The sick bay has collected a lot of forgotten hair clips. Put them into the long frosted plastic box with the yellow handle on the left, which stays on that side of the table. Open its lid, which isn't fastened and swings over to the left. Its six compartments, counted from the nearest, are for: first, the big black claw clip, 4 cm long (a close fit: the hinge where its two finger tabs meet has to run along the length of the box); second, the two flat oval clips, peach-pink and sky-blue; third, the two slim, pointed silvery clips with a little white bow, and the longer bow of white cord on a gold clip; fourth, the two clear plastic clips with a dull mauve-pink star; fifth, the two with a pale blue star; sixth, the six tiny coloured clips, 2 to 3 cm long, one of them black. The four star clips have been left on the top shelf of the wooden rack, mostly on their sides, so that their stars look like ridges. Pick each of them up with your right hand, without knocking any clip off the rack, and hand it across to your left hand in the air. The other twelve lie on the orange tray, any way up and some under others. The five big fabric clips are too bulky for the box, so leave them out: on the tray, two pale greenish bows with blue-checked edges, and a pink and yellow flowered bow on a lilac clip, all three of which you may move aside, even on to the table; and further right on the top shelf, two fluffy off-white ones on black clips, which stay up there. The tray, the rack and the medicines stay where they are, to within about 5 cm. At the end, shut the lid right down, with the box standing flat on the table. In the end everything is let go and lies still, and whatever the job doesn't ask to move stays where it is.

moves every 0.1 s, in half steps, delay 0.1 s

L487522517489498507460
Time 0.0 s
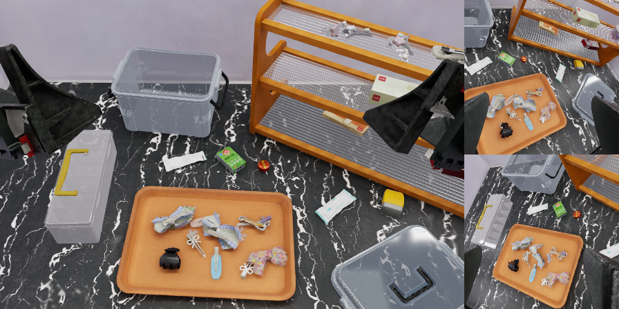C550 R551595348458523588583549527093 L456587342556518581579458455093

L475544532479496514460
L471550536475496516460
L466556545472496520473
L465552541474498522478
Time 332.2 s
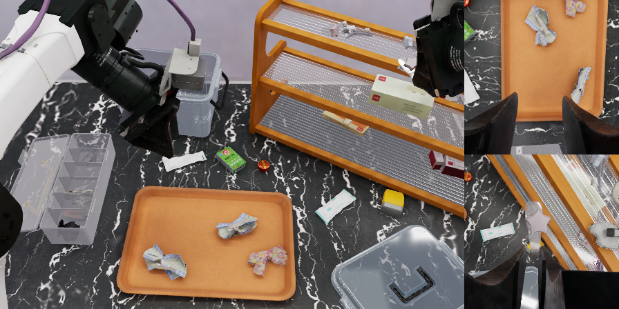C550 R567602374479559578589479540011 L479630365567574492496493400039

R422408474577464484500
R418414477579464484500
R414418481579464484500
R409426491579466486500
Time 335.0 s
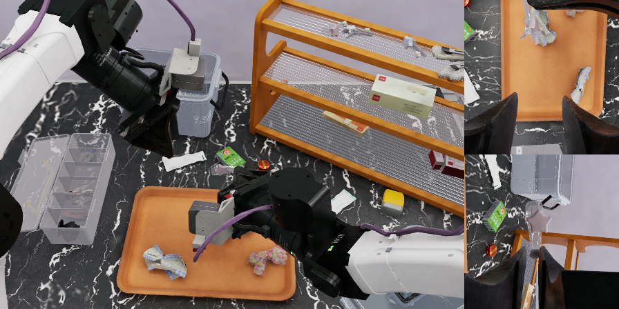C550 R501646365437525573501406533011 L479630365567574492496493400039

R453404488532480529500
R453408486532480529500
R453410484530480530500
R453408484530482530500
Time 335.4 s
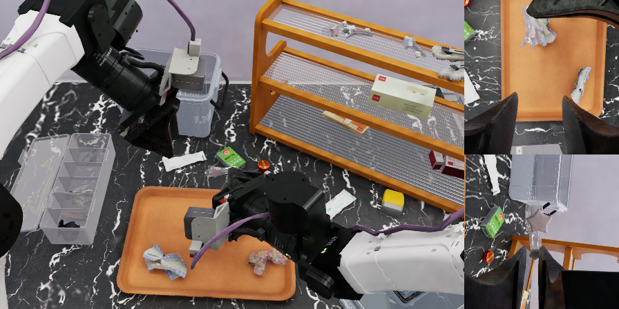C550 R499647366435524573499405530011 L479630365567574492496493400039

R459404485528484530500
R463400485527484532500
R467396487527486534500
R469396488525486534500
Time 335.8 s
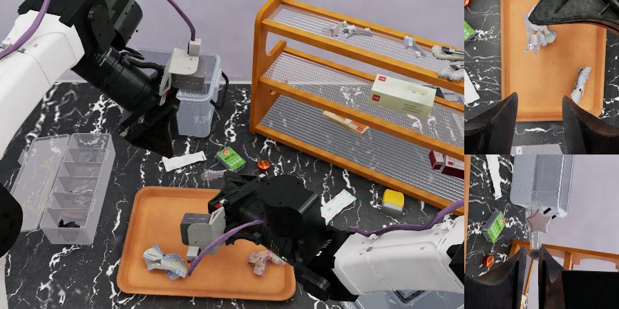C550 R497648365434524572497404529011 L479630365567574492496493400039

R469398488525486534500
R469400488525486532500
R473402488523488532500
R479410492522492528500
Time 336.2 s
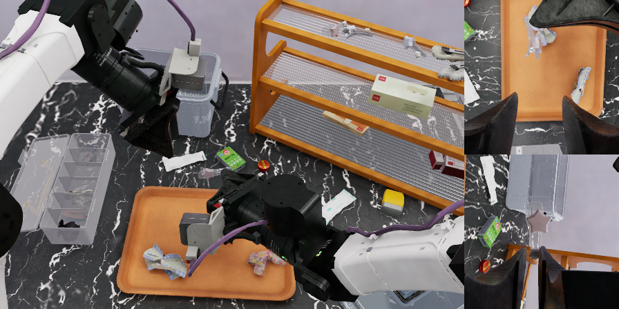C550 R495646364431520569499404527011 L479630365567574492496493400039

R488418495520496526500
R494430500516498523500
R498448502511500517500
R500468504507502511500
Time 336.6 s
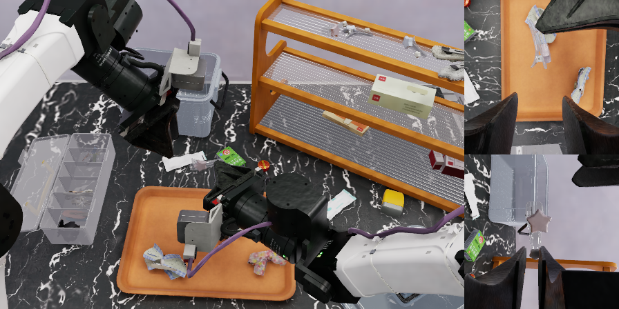C550 R493637363428509568506402520011 L479630365567574492496493400039

R502484504502502506500
R502494504
R502500504
R502502504
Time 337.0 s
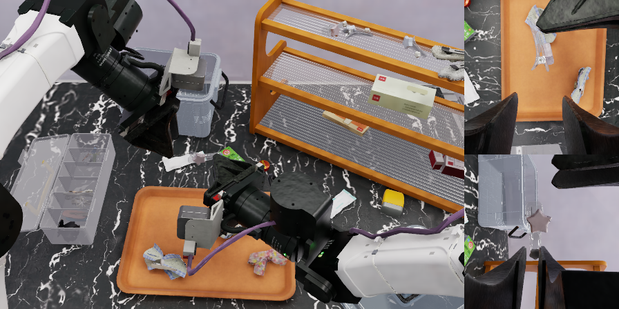C550 R493635363427506568509402518011 L479630365567574492496493400039

R502502504
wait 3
L504504500500496500500
L510506499500494500500
L514510499502490500500
L516508503504488500500
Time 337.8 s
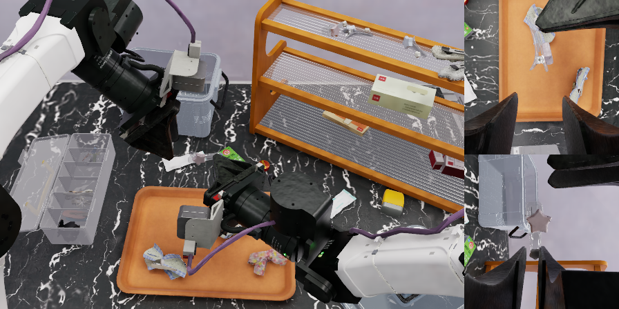C550 R493635363427506568510402519011 L480632365567574492498491400039

L518506505506486502500
L519504509508484501500
L519508511508482501500
L519512511508480501500
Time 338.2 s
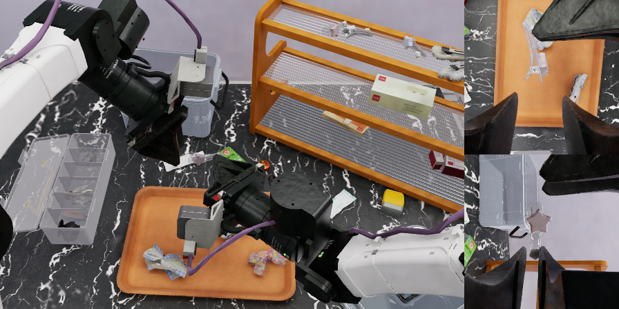C550 R493635363427506568509402519011 L482633363567574495503491400039

L521512514508480501500
L525510516510478501500
L528506520510482501500
L526504520508486499500
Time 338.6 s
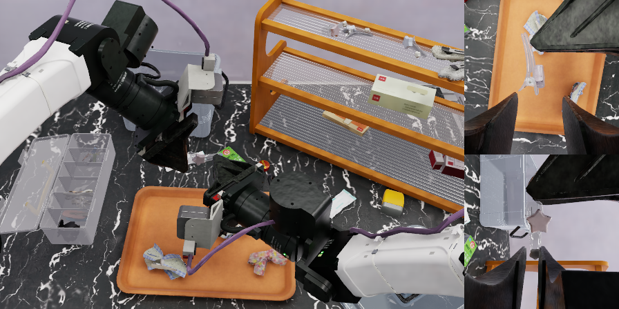C550 R493635363427507568509402519011 L485636362566575502511492401039

L524500522508490499500
L526500520508494497500
L530502518508496497500
L531502516506498498500
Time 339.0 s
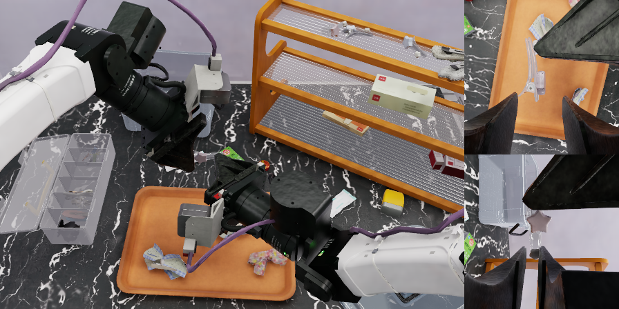C550 R494635364429507570509402519011 L486636363565575505515494401039

R496500496 L529502516506500498500
R494498495 L527502514506502496500
R494498496 L527502514506502496500
R494498496 L527500514505502494495
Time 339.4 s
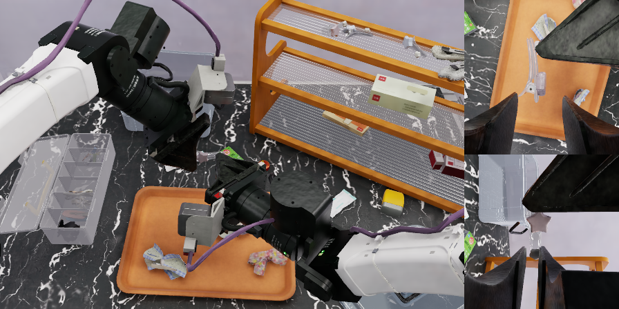C550 R494636364429507570509402519011 L487636364564576507517494402039

R494498496 L527500512505502494495
R494498496 L527500512505504494495
R494498496 L527500510504504494494
R494498496 L525500508504506494495
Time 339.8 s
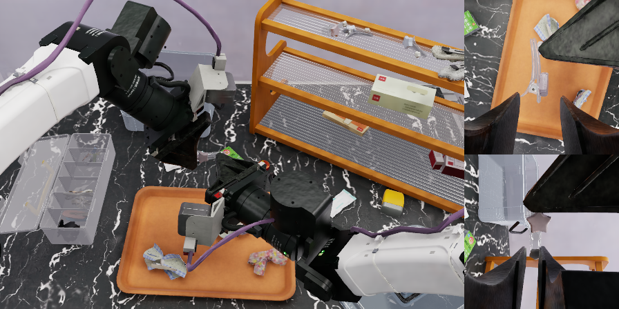C550 R494636365429507570509402519011 L487636364564577508518495402035

R494498495 L523500506502506494494
R491496493 L520498500500506494494
R494496496 L512496497500504496495
R506498505 L482496503498496500494
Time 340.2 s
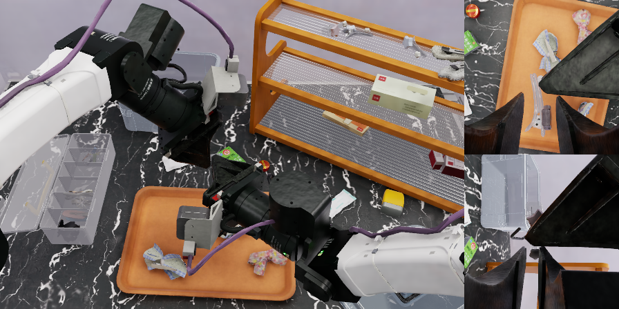C550 R492636363427507567508402520011 L493637364567574506513497401026

R508498505502506502500 L480496504498494502494
R508498505 L482496503498494502494
R509500507502506502500 L482496499498496502494
R508500505 L484498499498496504495
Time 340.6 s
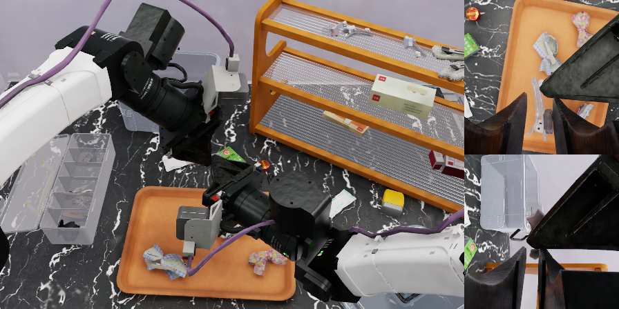C550 R492635363426507567509402519011 L493636365568573506513496401022

R506502505 L484500499498496504495
R506504505 L484502499498496506507
R506506504 L486504499498496506500
R506506504 L486504499498496506500
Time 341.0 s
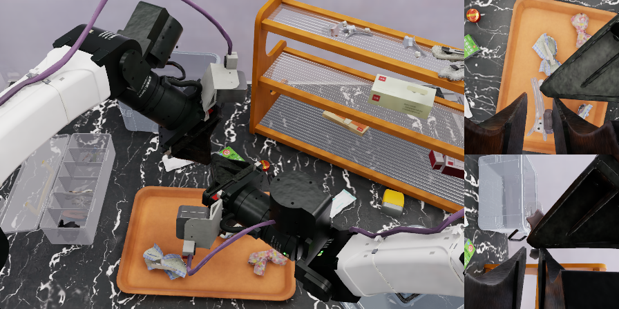C550 R492634363426505567510402518011 L493635365568573506513496401022

R506506504 L486506499498496506500
R508506505 L488504499500496506500
R508506505 L488504501
R508506505 L490504501
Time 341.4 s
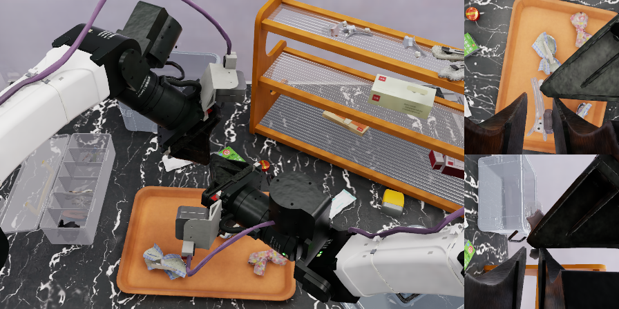C550 R492634363426505567510402518011 L492635365568573506513496401022

R508506503 L490504499
R508506503 L492504499
R506508504 L492506501
R508510503 L494506500
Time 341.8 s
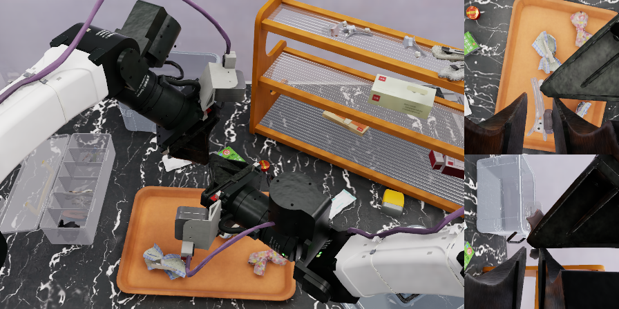C550 R491634363426504567511402518011 L492635364568573506514496401022

R508510503 L494508500
R508510503 L494508500
R508510503 L494508500
R508510503 L494508502
R508508503 L496506502
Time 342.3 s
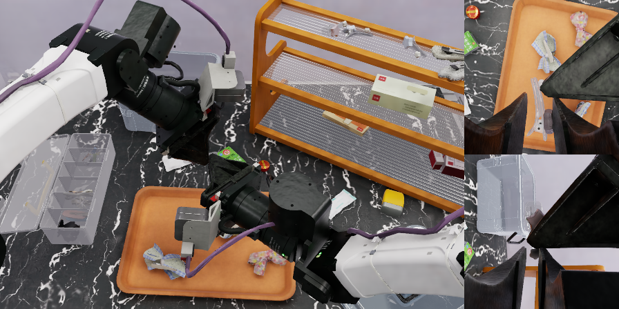C550 R491634362426504567510402518011 L492635364568573506514496401022

R508508503 L496506502
R506508504 L496506502
R506508504498504496516 L496506502
R506508504498504496516 L496506502
R504506502498502498513
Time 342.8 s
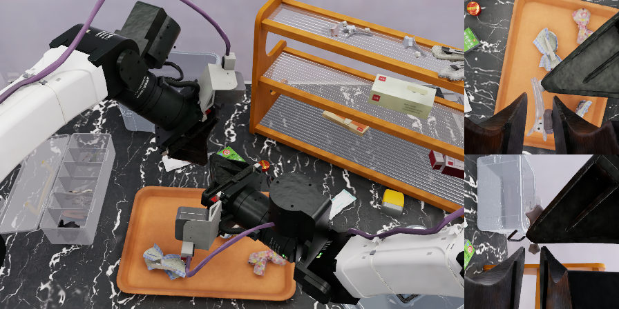C550 R494635364430505571511402517025 L488637365563577509518497402022

R485502491498490498500 L522490496499508490500
R477502484498484498500 L536484493501510486500
R477502484498484498500 L534484493501510484500
R479500486500486500500 L532484495501510484500
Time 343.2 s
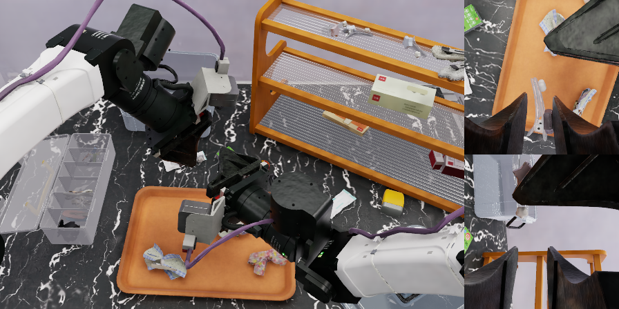C550 R495636365431506572510402518026 L487638365561579510520497402022

R501498492500490500500 L512480495501508486500
R526498498500494502500 L489478493501508490500
R558490503496502504500 L456480498502506498500
R583476507493508511500 L430482498503506508500
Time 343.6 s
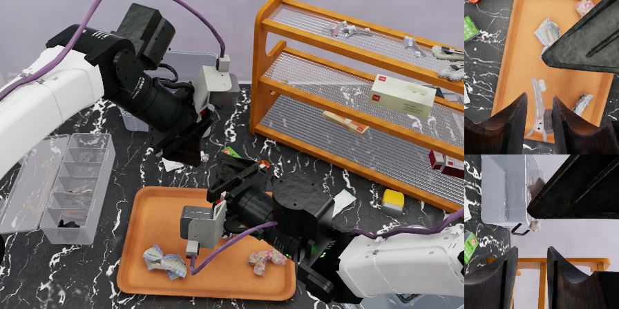C550 R497637364428508569508402520026 L488637365565576507516495401022

R563468505493508511500 L434484499501504508500
R556458501485512517500 L428492506502508520500
R554460502476516520500 L425502514502510530500
R548474502473516516500 L431510514500510530500
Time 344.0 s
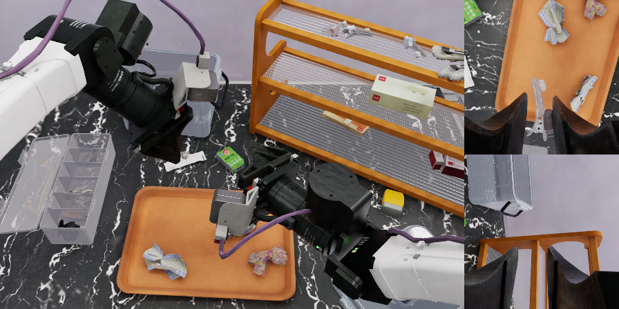C550 R507631365432506573516404522026 L479634366562578507514498401022

R559462505472522520500 L416536523495508541500
R561454511470526523500 L403554522492508549500
R553458514474524520500 L415546519494506545500
R561444515474528524500 L407542522494508547500
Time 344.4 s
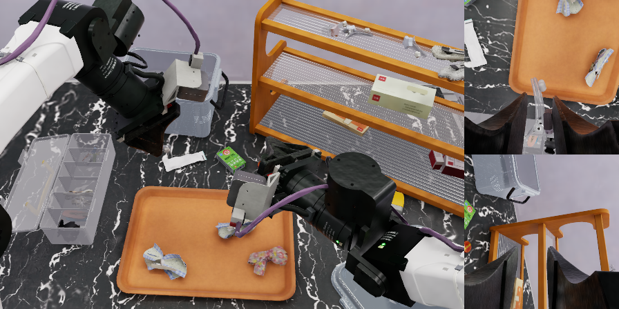C550 R515625365438509578526409532026 L470638370549587505511500401022

R567444513472530524500 L401538522494508549500
R559458511474526520500 L413532521495506543500
R565450511472530522500 L403540520494506547500
R569450508470530525500 L399540518492508551500
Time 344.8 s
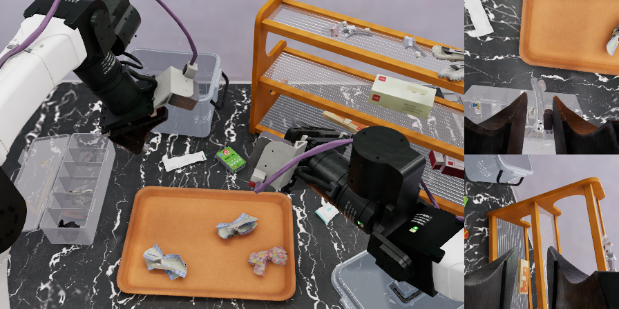C550 R524617366445512583538416537026 L461641374535594504508501400022

R559460509474526520500 L411532517494508545500
R565450507474528522500 L403534522494508549500
R569448504470528525500 L397536520492508551500
R559456505474526520500 L407528520494508545500
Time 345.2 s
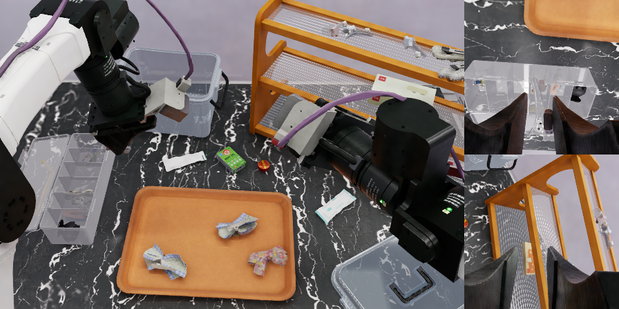C550 R532611367454519587550425543026 L451645378518598503504502400022

R564448503474528522500 L401532522494508549500
R562452499472526524500 L395536522492508551500
R554462500474522520500 L407530518494508545500
R556458501476522520500 L407544520494508545500
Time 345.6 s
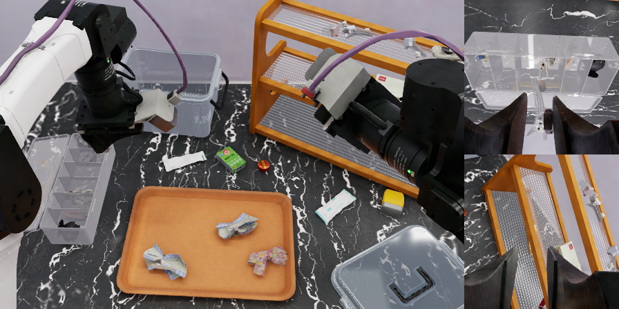C550 R543602368464523590563435542026 L441649382501600502501502400022

R548470500474520520500 L407554520494508545500
R540478501473518518500 L413560519493508543500
R546472504474520520500 L431550514493504535500
R551468506472522522500 L448532508494504527500
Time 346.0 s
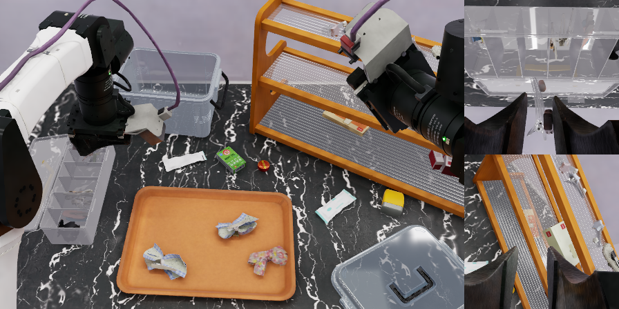C550 R550597369471530591572444541026 L433655384487599502498502400022

R555468512470524525500 L462518503493502519500
R555472516468524525500 L470512496493502515500
R550486520468524525500 L471512492491502515500
R546494522466524525500 L471512492491500513500
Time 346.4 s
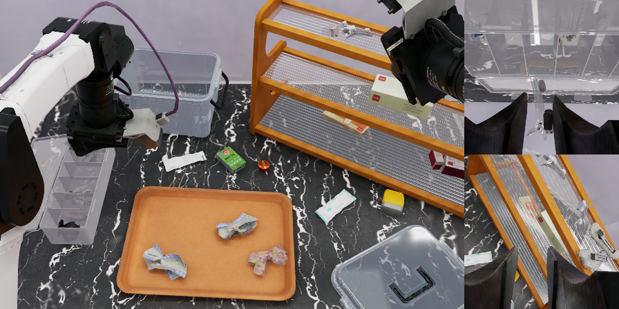C550 R560590372479538590583457537026 L432656386484599503497503400022

R542504529466524525500 L473512492491500513500
R541506531468522527500 L479512492493500509500
R537510535470522525500 L487508491494500504500
R535514535472522524500 L497500492
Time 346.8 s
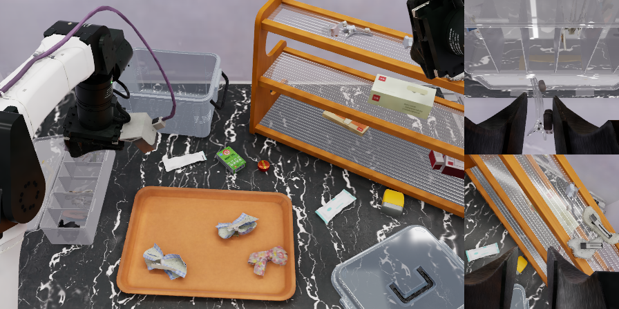C550 R567590377485547587590470532026 L429658386480598501497501400022

R529514538474522524500 L502496496
R527516540474522524500 L504496498
R525516538476520522500 L504496500
R525516536478518520500 L504496502
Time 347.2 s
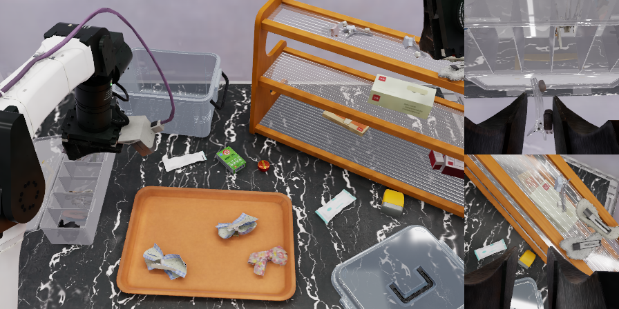C550 R572592385489557581596484524026 L428658385479598499497499400022

R522518528479518518500 L504496502
R520514524481516516500 L504496502
R518514525483514515500 L504496502
R516514525485512513500 L504496502
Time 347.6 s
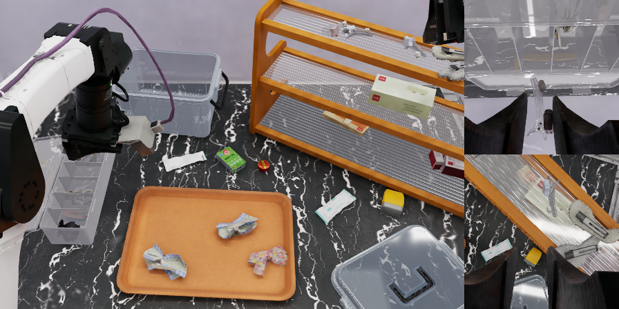C550 R575594390491562578598491518026 L428658385479598499497499400022

R514520529487512511500 L504496502
R511524531487510509500 L504496502
R506520522491508507500 L502496502
R506518522494506504500 L502496502
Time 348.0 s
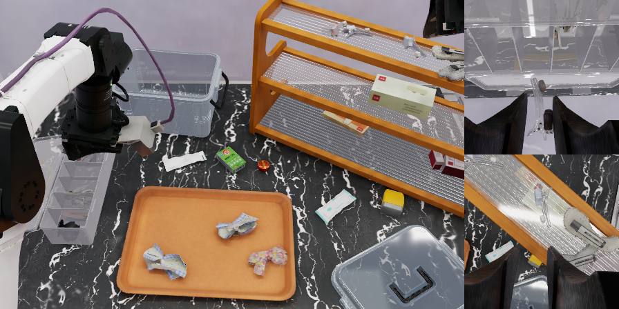C550 R577596396492566575599497514026 L428658385479598499497499400022

R505518516494504504500 L502496502
R506514522 L502496502
R506516526 L502496502
R506516526 L502496502
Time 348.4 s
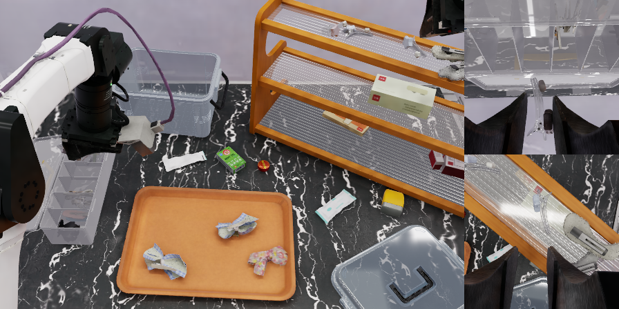C550 R578598397492567574599498513026 L428658385479598499497499400022

R506512522 L502496502
R504506522
R504506520
R503504516
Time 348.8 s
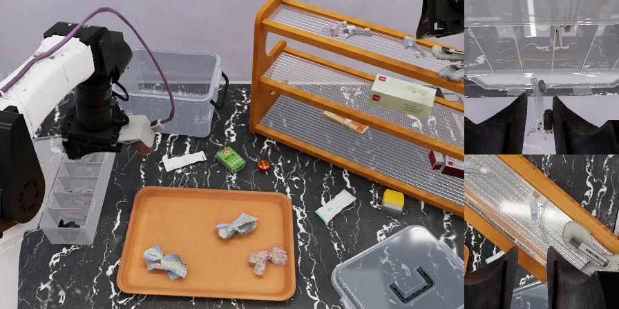C550 R578600400491568573599498513026 L428658385479598500497499400022

R503504512
R503500510
R503500510
R503500510
R503500510
R503500508
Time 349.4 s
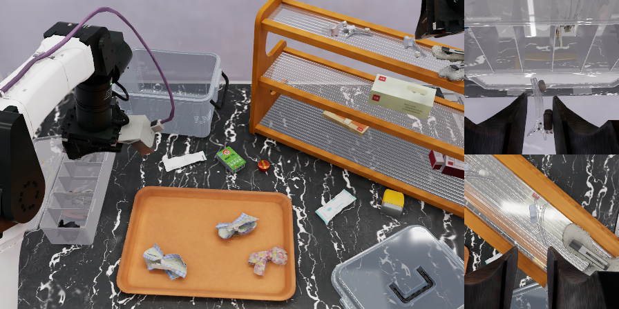C550 R578601400491568572599499513026 L428658385479598500497499400022

R503498508
R502496506
R502494504
hold
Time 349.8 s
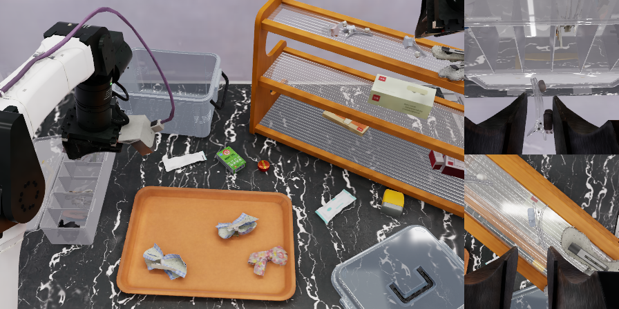C550 R578601401492568573599499512026 L428658385479598500497499400022

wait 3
R502506506500494500500
R505512512500488500500
R507520515500484498500
R508528519498482498500
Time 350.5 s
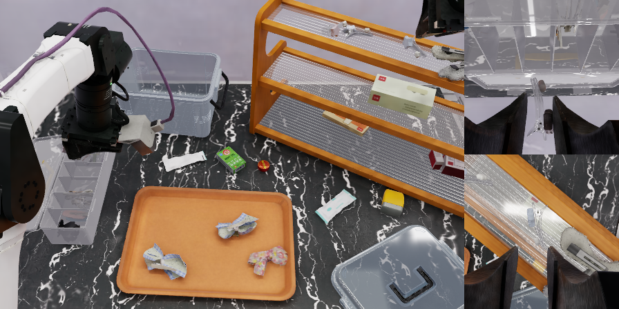C550 R579602402489568572599501514026 L428658385479598500497499400022

R503526516498484496500
R497528512496486498500
R497524508498490498500
R496520504498492498500
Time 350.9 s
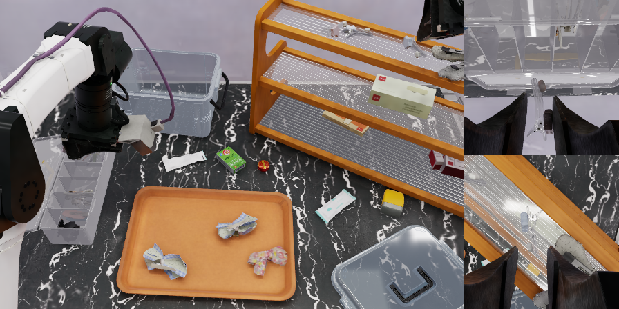C550 R579604404486569571598501519026 L428658385479598500497499400022

R498520504500494496500
R500504498502496496500
R500498496506496496500
R499488492508496497500
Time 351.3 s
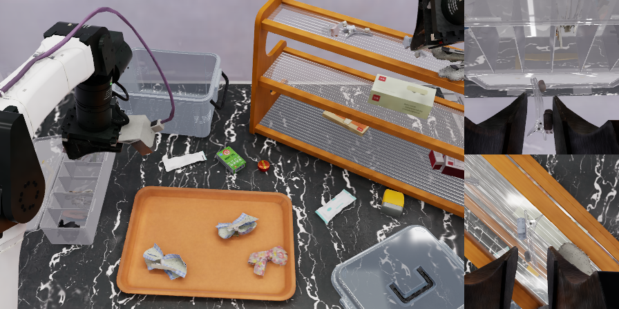C550 R580610405485571569598502520026 L428658385479598500497499400022

R499488492508496497500
R499484492508496497500
R499486492508496497500
R499490490508496495500
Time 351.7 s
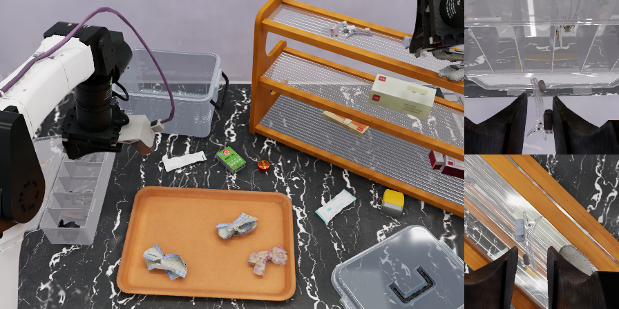C550 R580611405485571569598502520026 L428658385479598500497499400022

R499490488506496496500
R499488488504498496500
R499492488 L500514500
R497494490 L500530500
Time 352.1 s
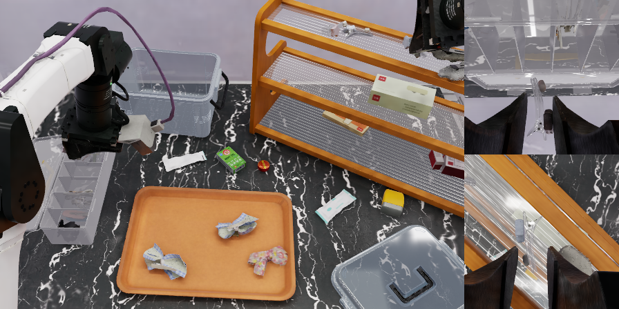C550 R580611405485570570598501520026 L428658385479598500497499400022

R499496490 L500546498
R499498488 L500562496498498502500
R499502486 L502564500
R499504486 L502560504
